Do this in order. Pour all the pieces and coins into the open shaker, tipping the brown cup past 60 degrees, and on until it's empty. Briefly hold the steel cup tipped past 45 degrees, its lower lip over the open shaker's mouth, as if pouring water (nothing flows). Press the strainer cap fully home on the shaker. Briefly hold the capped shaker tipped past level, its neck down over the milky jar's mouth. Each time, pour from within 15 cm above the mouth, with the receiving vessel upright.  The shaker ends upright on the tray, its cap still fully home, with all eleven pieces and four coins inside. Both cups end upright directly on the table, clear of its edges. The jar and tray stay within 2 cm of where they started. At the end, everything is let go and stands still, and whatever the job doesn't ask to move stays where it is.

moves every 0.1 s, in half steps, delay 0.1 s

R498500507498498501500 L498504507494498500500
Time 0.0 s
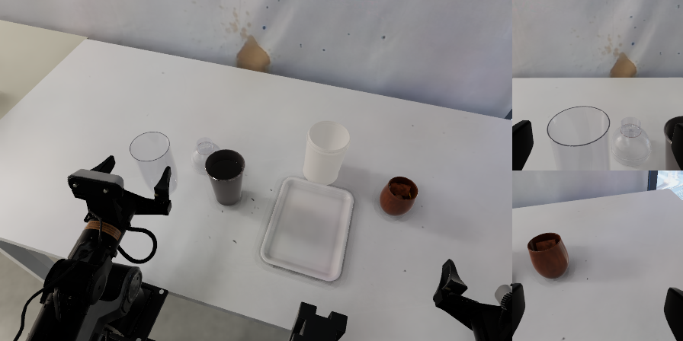C552 R596641307527533591593516467100 L451626354515509598598510484100

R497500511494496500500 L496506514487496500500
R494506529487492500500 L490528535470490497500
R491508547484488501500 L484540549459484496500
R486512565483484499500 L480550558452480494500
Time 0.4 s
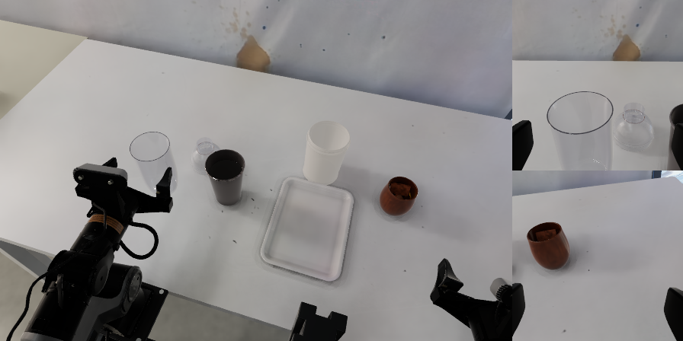C552 R595644310523542588594515469100 L450633358511526596599508487100

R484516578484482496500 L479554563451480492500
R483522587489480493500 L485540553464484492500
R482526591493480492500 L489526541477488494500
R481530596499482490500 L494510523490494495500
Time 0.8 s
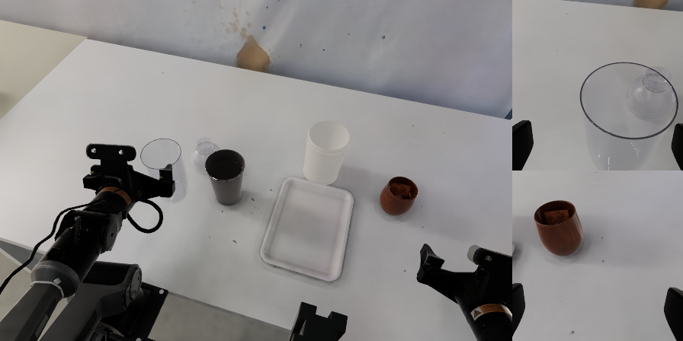C552 R592650323514552584597510478100 L447641366503549587600503494100

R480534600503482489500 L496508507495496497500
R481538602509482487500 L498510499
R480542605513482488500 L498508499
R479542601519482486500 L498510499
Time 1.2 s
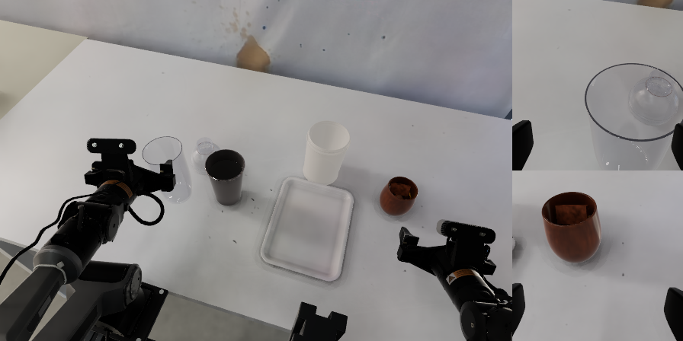C552 R589660338509554584599506486100 L447641367503549587600502496100

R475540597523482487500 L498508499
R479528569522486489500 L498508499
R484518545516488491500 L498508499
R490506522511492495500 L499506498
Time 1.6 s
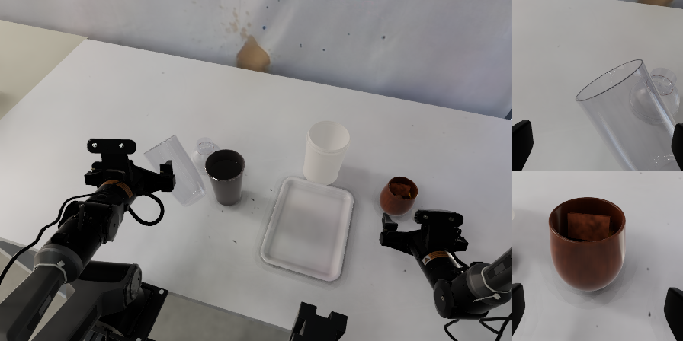C552 R586667350505546589600502493100 L447642367503550587600502496100

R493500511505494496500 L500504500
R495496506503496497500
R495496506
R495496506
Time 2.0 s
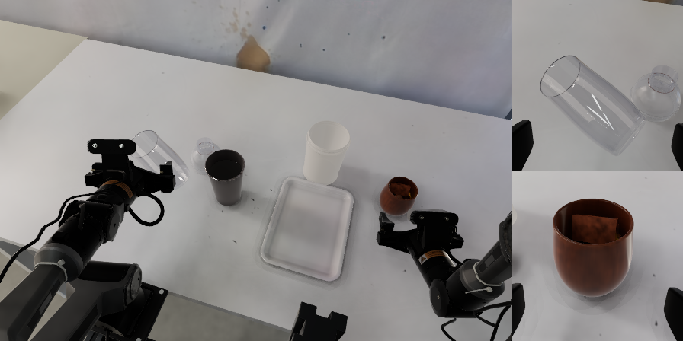C552 R586668351504545589600501495100 L447642367502551586600502496100

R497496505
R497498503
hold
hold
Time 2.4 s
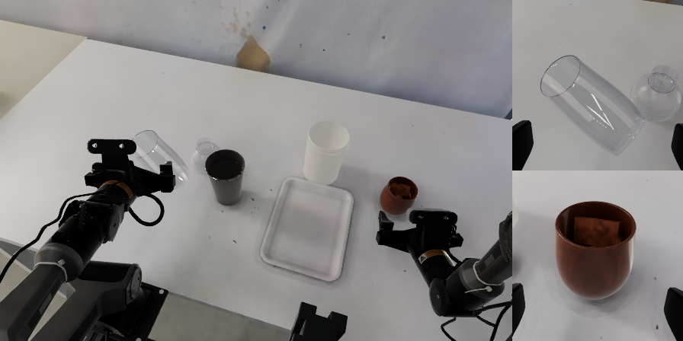C552 R585667351504544590600500496100 L447642367502551586600502496100

hold
L499498509494496495500
L496496520489492493500
L489504541469478482500
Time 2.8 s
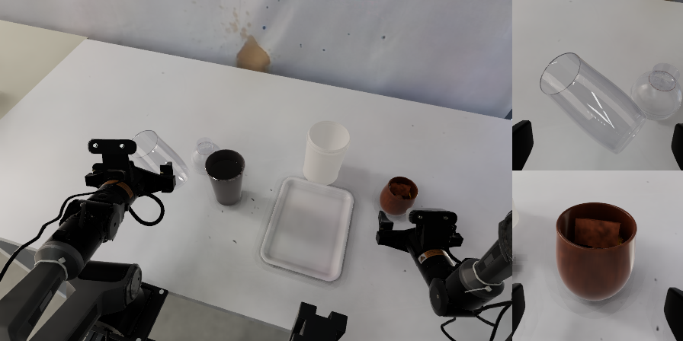C552 R585667351504544590600500496100 L446644368502554584600501497100

L484510557454466472500
L479522573436452463500
L475532581425444460500
L475536583419440454500
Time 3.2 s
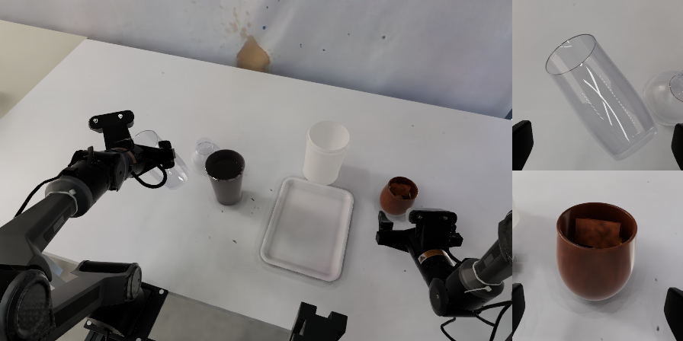C552 R585667351504544590600500496100 L443647378496575566598490518100

L478538580420438451500
L485532567429446453500
L490526557438452456500
L498518534455466468500
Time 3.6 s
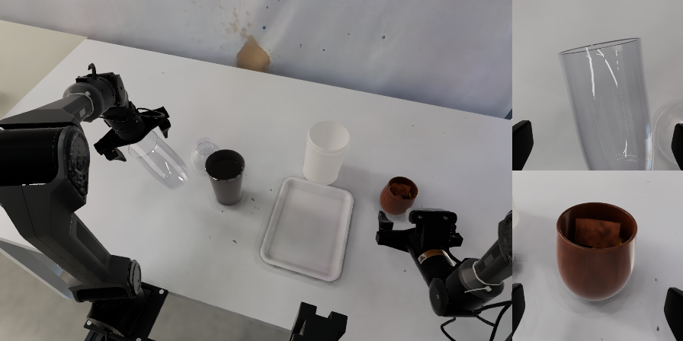C552 R585667351504544590600500496100 L437656393503598521580485558100

L503510518468476476500
L506500505483488486500
L505492503493494492500
L505490503
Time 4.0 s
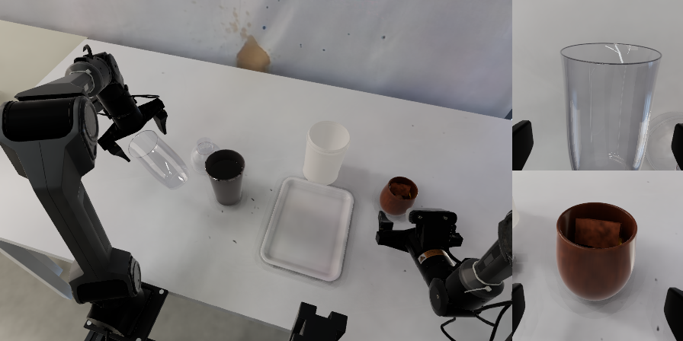C552 R585667351504544590600500496100 L437659395510599508572487568100

L506490505
L506490505
L506490505
L505492503
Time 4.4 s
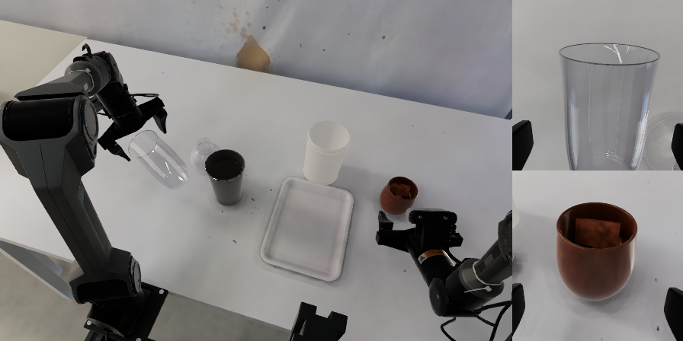C552 R585667351504544590600500496100 L437658395511599508571486569100

L502494501
L500496500
hold
hold
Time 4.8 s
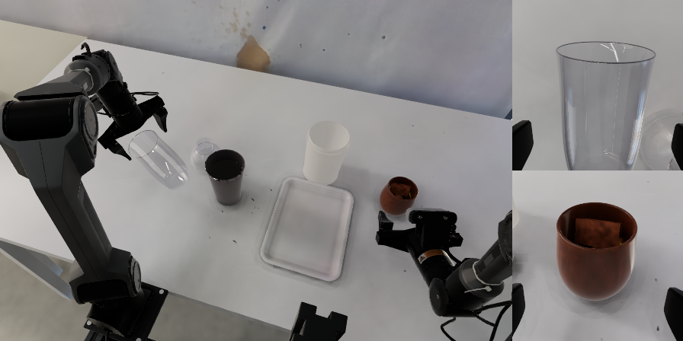C552 R585667351504544590600500496100 L437658395512599508571486569100

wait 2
L503510503499502496500
L505524509496504493500
L508552512488504489500
L510578514483506484500
L509580510482506482500
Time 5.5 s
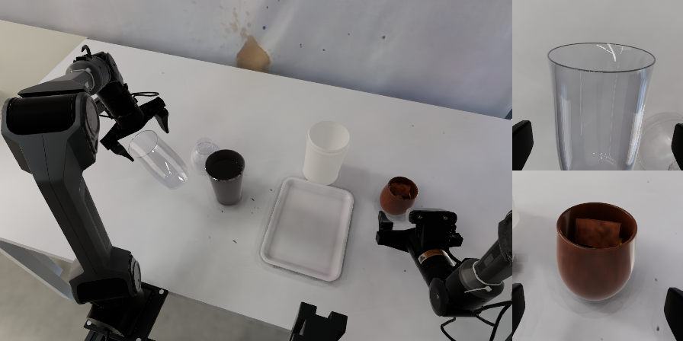C552 R585667351504544590600500496100 L438662397516599505571485569100

L509570508485506484500
L506548505488504489500
L505534503491504492500
L503520497494504495500
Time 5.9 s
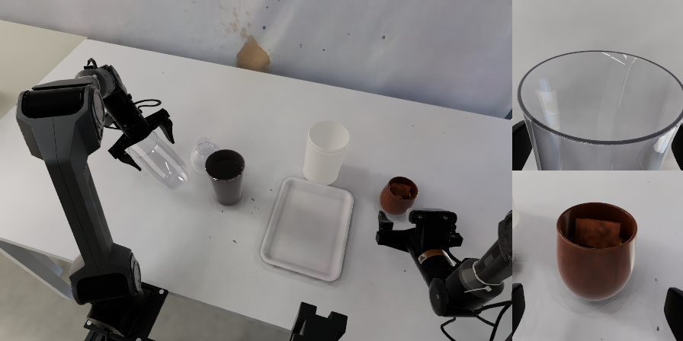C552 R585667351504544590600500496100 L439673398524597497571485569100

L503512491
L503506491498502499473
L501506491498500499473
L501506491498500499485
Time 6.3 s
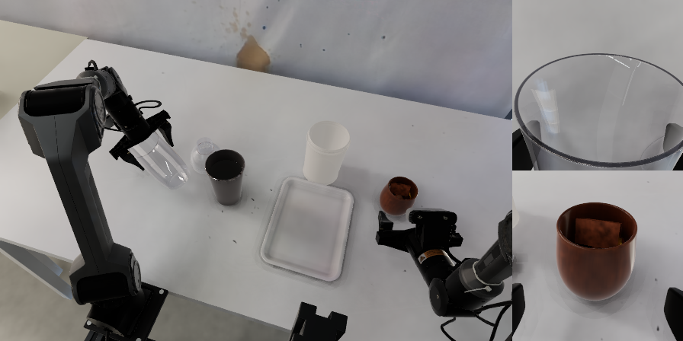C552 R585667351504544590600500496100 L440674398525597496571485568084

L501506491498500499490
L503490489501500502489
L502472485504500507489
L498432488517500514490
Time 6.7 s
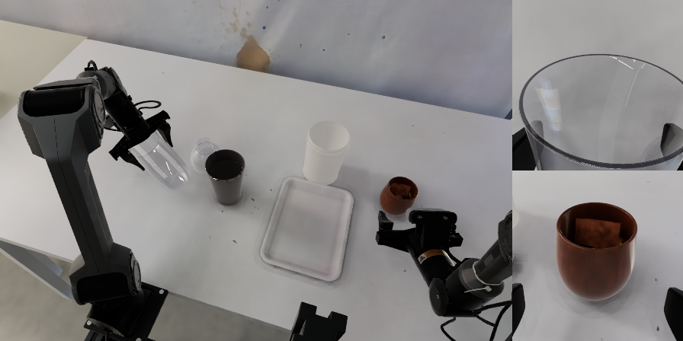C552 R585667351504544590600500496100 L440673397525597496571485569084

L493398492525498522490
L514358519540514521490
L536336543550530518490
L569338556550548512490
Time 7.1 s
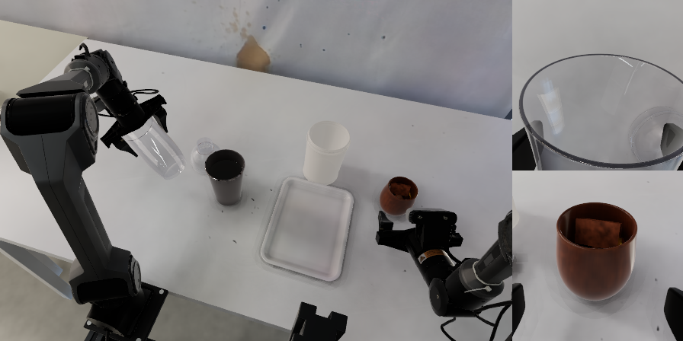C552 R585667351504544590600500496100 L440656398516598511574481564084

L590348556549560508490
L611368548545566505490
L627380539542568502490
L645392523544564501490
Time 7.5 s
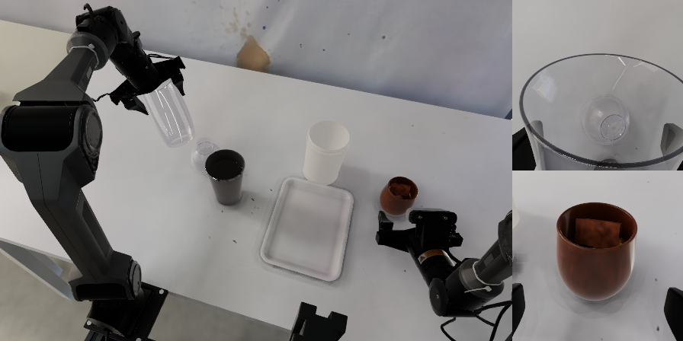C552 R585667351504544590600500496100 L457630408521593532592470526084

L655398507546562501490
L659422485548552500490
L659438472551546497490
L657454454557536495490
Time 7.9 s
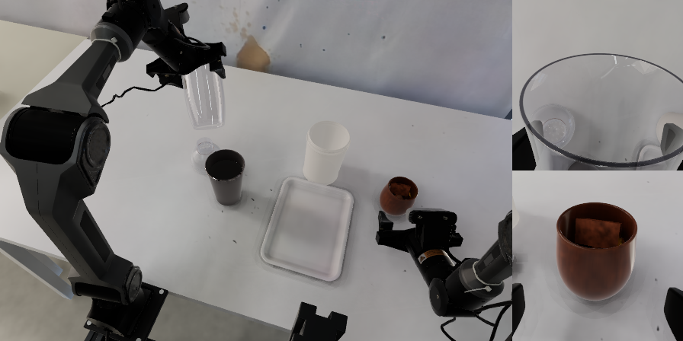C552 R585667351504544590600500496100 L483617406533584544594468489084

L653464441559532495490
L643474427564530489490
L636480419564532485490
L628494406565538480490
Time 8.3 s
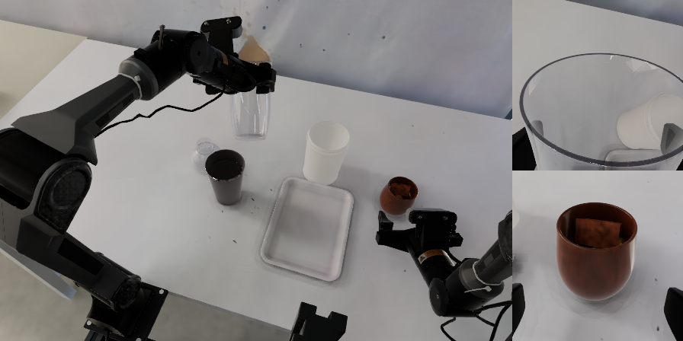C552 R585667351504544590600500496100 L505616394544570557589472464084

L623504397562546477490
L617522391560552477490
L614534388559556480490
L603548391560554484490
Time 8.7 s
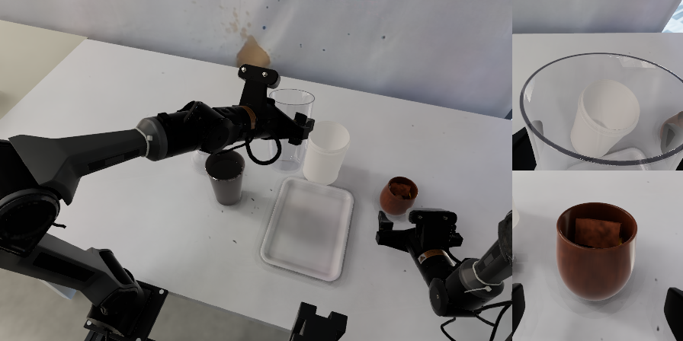C552 R585667351504544590600500496100 L525622376565547560574479436084

L594562398560552486490
L570580422549538489490
L549588443536528489490
L532560469524516489490
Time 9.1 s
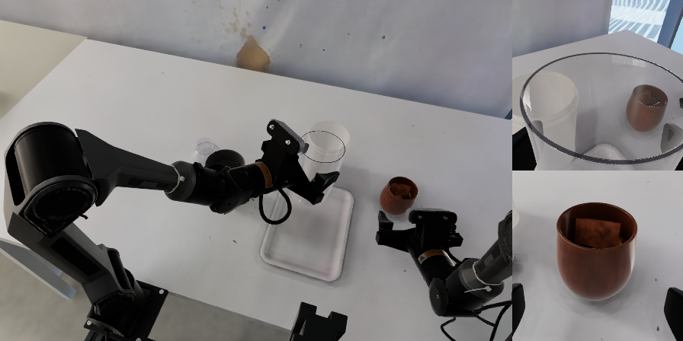C552 R585667351504544590600500496100 L538639360582529550552498415084

L523530487517510486490
L517500493511506488490
L512488492508506491490
L508488491506506494490
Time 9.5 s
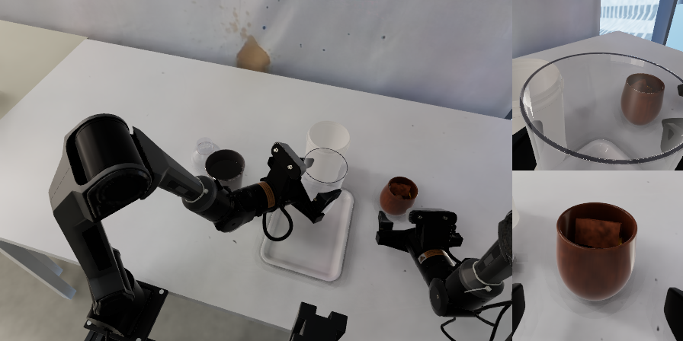C552 R585667351504544590600500496100 L540644359584524549551500414084

L507490489505504494490
L508490491505504494490
L506490492505504494490
L506492492503504497490
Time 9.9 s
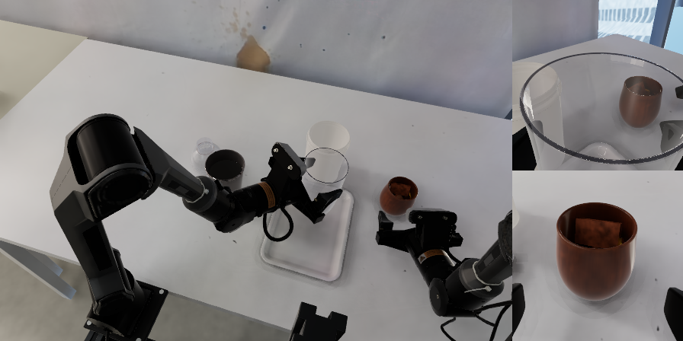C552 R585667351504544590600500496100 L540643359584522549550501413084

L504496493
L503498495
hold
hold
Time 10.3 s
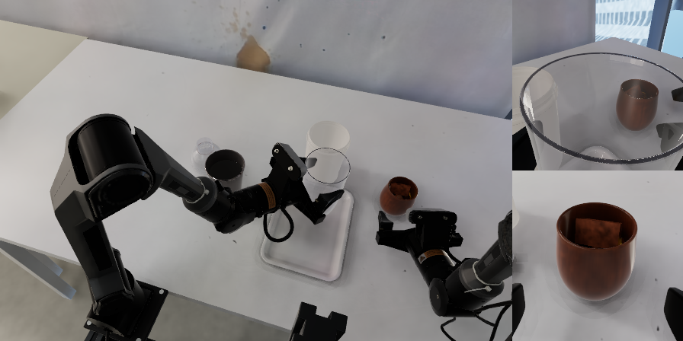C552 R585667351504544590600500496100 L541643358585521548549501413084

hold
R501502516502500501500 L493518498499500502490
R500506534 L488536495495500506490
R499516557504500501500 L486554494494498506490
R499526573504500501500 L486560494494498506490
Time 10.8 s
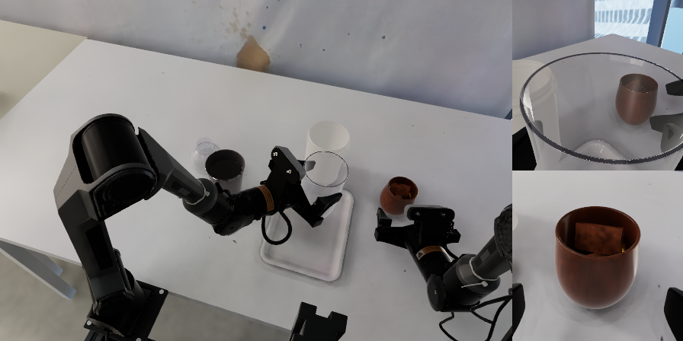C552 R585668356503542590600500496100 L540647357585523547548501413084

R502530566 L489550497
R502524556504500501500 L494540500
R502518535 L499524504501498498490
R501512523 L504514505
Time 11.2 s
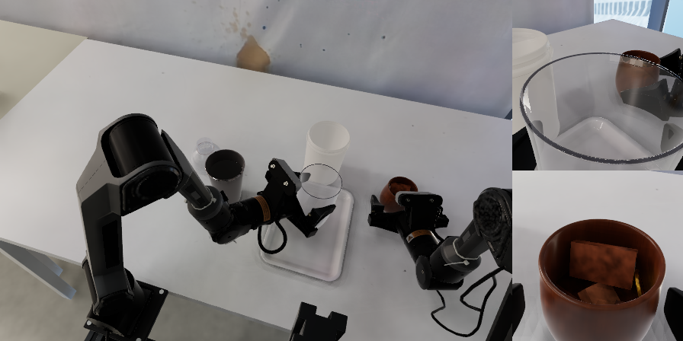C552 R585672366503541591600500497100 L539653356585525547548501412084

R500506508 L502510506499498498490
R499502498 L499506504
R501502496498500501463 L499508504496498501517
R501500496498500501463 L499510504497498503517
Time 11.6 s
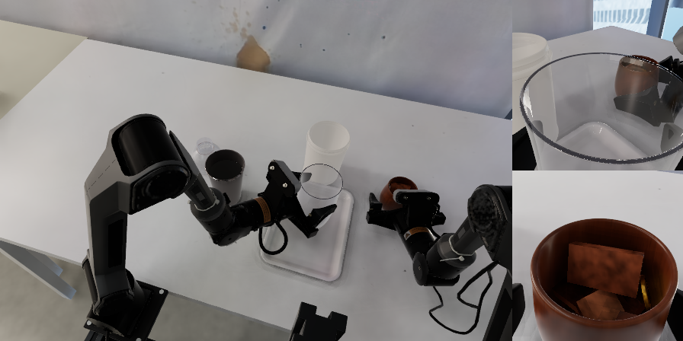C552 R585673367503540591600500497086 L539653356585522547548501412088

R501502496498500501477 L499510504497498503511
R501502496498500501488 L499510504
R501482496500500500488 L487506500
R501464496500500500488 L477502492
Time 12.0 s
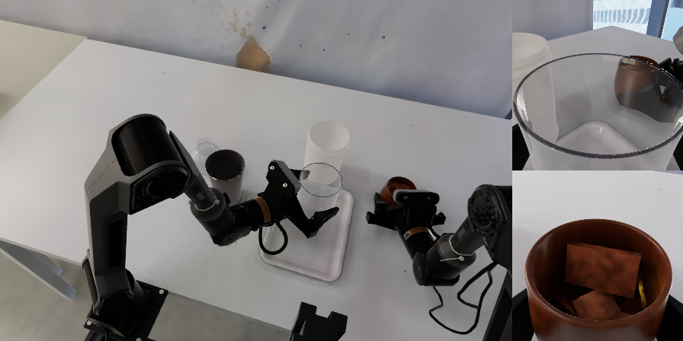C552 R585673367503541591600500497075 L539653356585522547548501412100

R500422500504500501490 L457490482499498504500
R500386508508502500490 L439474473
R480364502505488482490 L431462467
R456358494497474463490 L429462465502498499500
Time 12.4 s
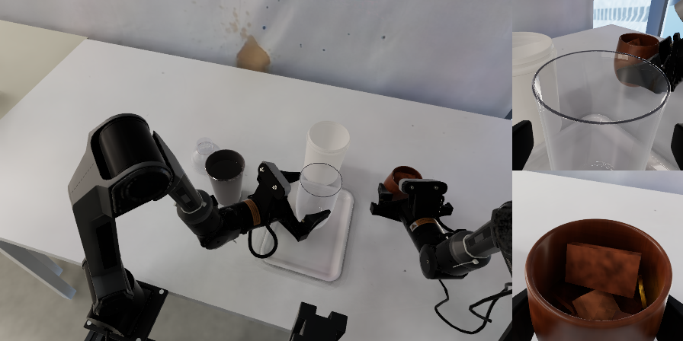C552 R584658368502538592600498498075 L532649352585522547548501412100

R432378483492460446490 L444474473
R415404476486452435490 L459484481
R405428470486448435490 L479490492
R403438471487448437490 L491496499500498500500
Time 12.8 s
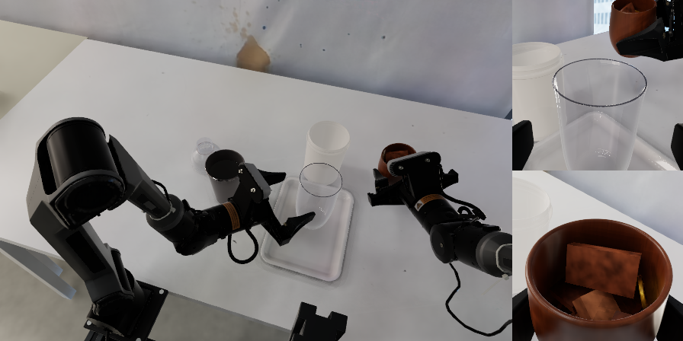C552 R573642366493543590594472520075 L525645349586521547548501412100

R425460475488458454490 L496502501
R445478479489470466490 L496502501
R473490485493486483490 L496502501
R488490493500492492490 L496502501
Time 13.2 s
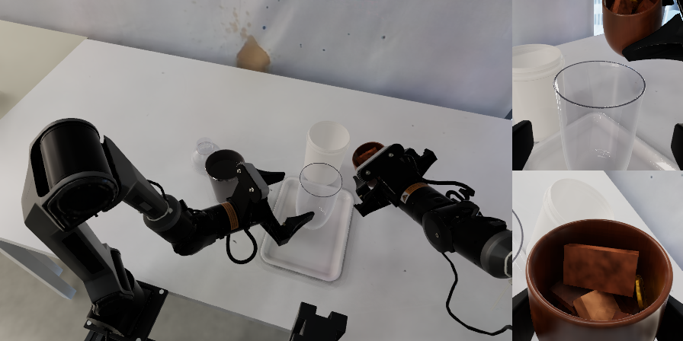C552 R560638361485554583574451546075 L525645348586520547548501412100

R498484499 L496502501
R499482502 L497502503
R499482502 L496504501
R499482502 L496502501
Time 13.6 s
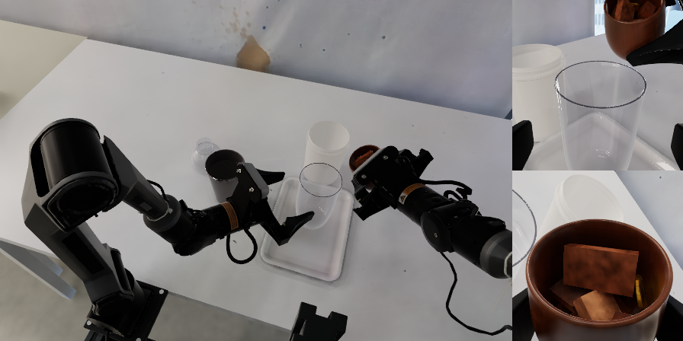C552 R559638361484554583573450547075 L525645349585520548549501413100

R499484502 L496502501
R499488502
R501494502
hold
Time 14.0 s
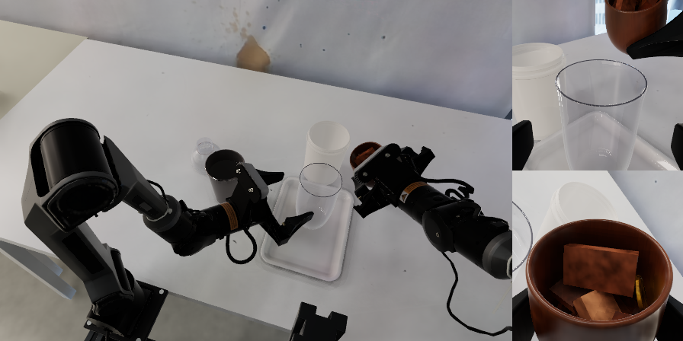C552 R559636361484552584574450546075 L524645348585521548549501413100

hold
hold
hold
R498500507497496490490 L487496500501500504500
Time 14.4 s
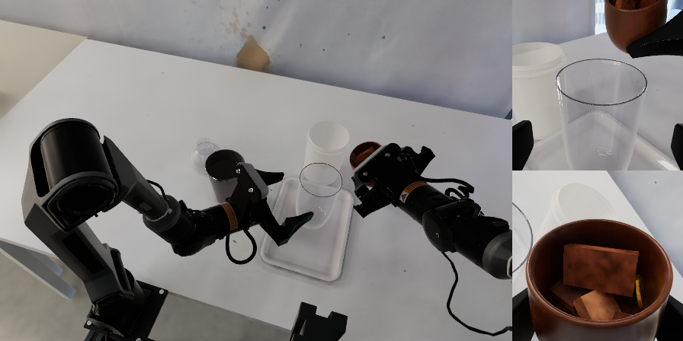C552 R559636361484552584574450546075 L524645348585521548549501413100

R496500514497490482490 L475494499504498507500
R489506520495478462490 L451484504510496514500
R487518525494466445490 L435478507514492519500
R480516529501458435490 L422476513515488523500
